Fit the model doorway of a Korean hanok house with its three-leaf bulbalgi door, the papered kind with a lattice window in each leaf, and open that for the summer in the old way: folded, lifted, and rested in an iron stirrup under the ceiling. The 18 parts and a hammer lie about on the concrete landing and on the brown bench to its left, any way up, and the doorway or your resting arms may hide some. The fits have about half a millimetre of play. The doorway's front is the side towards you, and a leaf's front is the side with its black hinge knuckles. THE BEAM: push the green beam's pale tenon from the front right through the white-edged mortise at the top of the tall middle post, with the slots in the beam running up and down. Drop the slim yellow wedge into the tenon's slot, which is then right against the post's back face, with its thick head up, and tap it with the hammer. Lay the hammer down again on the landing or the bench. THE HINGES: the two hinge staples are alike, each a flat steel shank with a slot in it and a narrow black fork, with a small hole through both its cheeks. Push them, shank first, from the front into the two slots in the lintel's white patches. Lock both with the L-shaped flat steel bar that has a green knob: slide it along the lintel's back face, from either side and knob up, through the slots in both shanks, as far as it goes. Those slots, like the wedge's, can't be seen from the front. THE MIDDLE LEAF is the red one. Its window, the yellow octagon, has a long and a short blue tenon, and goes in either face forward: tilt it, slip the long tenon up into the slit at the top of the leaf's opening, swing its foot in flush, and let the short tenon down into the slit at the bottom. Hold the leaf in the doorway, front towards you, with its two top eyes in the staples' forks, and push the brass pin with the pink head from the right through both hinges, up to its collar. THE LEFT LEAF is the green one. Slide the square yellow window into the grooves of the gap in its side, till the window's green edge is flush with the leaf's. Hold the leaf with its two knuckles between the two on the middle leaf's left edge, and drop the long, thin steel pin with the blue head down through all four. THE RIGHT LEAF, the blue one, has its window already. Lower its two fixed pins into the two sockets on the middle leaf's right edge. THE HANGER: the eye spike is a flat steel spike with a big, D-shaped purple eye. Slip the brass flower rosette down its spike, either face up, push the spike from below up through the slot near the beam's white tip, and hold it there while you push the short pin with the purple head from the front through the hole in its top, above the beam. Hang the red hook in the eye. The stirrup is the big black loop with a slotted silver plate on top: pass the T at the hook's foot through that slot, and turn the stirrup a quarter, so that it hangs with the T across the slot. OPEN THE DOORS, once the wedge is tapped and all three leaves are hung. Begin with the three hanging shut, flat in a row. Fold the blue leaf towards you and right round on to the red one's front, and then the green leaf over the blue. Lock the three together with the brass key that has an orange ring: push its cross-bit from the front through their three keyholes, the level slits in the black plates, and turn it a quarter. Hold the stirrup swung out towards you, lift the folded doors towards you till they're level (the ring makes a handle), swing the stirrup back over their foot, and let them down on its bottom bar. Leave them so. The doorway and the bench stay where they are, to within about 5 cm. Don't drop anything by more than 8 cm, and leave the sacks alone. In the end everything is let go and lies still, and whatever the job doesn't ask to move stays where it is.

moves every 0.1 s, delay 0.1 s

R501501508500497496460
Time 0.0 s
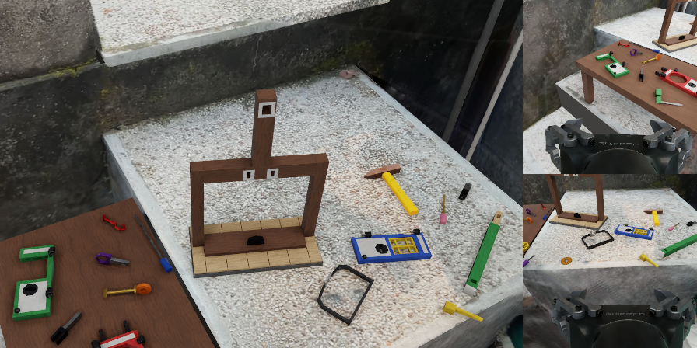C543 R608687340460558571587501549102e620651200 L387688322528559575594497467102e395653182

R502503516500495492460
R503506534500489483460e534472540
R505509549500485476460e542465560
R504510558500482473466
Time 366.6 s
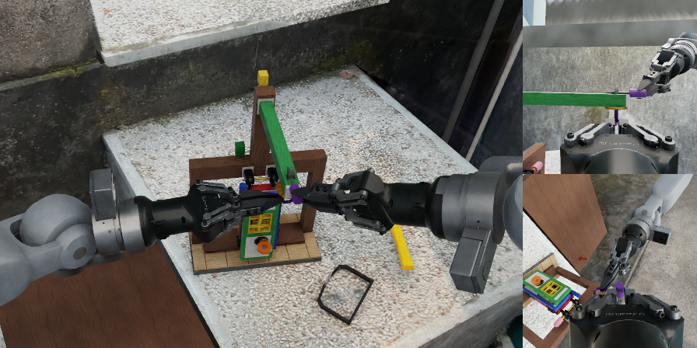C543 R519628381420542543449414491012e634599276 L518639388597490522522498402006e383623308

hold
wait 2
R500501500499500500514 L500500499500500500514
R500501500499500500514 L500500499500500500514
R500500500500500500512 L500501500499500500511
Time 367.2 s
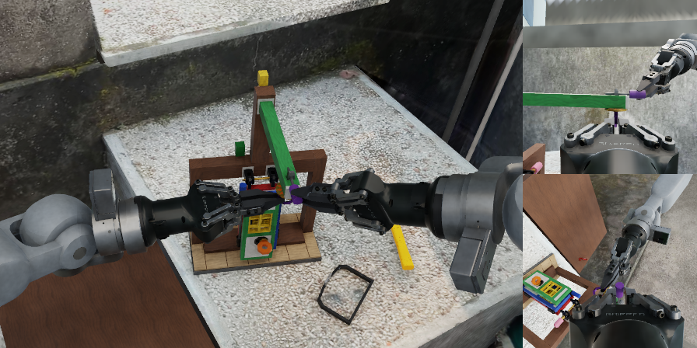C543 R519628381420542543450414491017e634599276 L518638388597490522522499402011e383623308

L499505501
L499505501
L499505500
L499505500
L499505500
L500506500
L500506500
L500504501
L500504501
L500504500
L500504500
L500504500
L500505500
L500505501
L500504501
L500503500
L500503500
L500503501
L500503501
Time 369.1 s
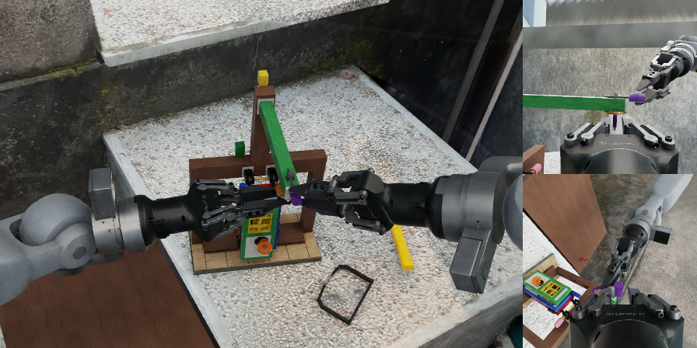C543 R519628381420542543450414491025e634600276 L518638388597489522522498402018e382623308

L500503500
L500503500
L500503501
L500503501
L500503500
L500503500
L500503501
L500503501
L500503500
L500503500
R507497497 L493504499
R514494494 L486504497
R521490492 L475506495
R525489490 L470506493500500502500
R523500498502500497500 L469513501501501508500
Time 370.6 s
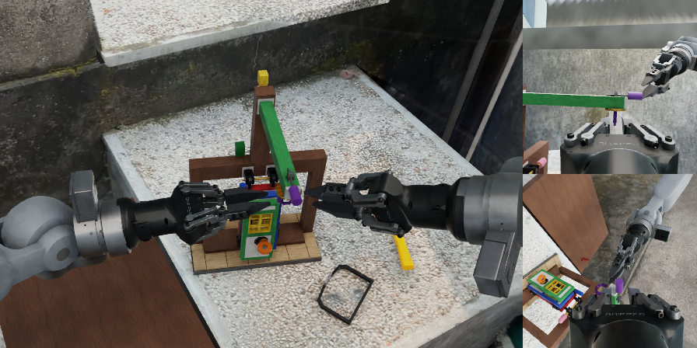C543 R525625377421543543449415491025e637604272 L511639386597490522522498402018e379623304

R520513506504499494500 L473518507502502513500
R519534516507497490500e503513507 L467528521503502522500
R520547523508496488500e501512513 L460537529504503530500
R520555525507493486496 L457537536505504532500
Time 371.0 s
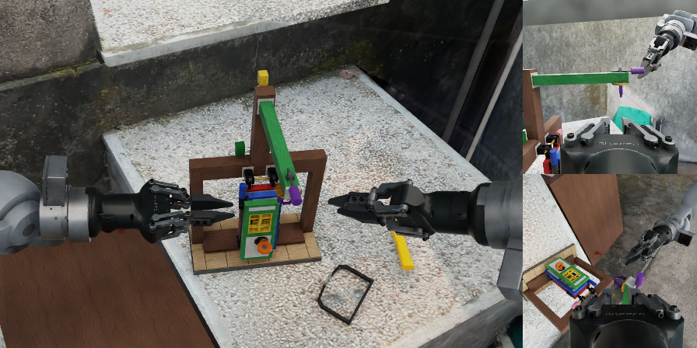C543 R533634381425549544439423481025e638608272 L499649389598514517516507402018e379618302

R520554526506490484500 L457538536505504532500
R518550524504489484500 L456539537505503533500
R517543521502488484500 L456538536505503533500
R518544521500486481500e457440534 L456537535505503532500e533485525
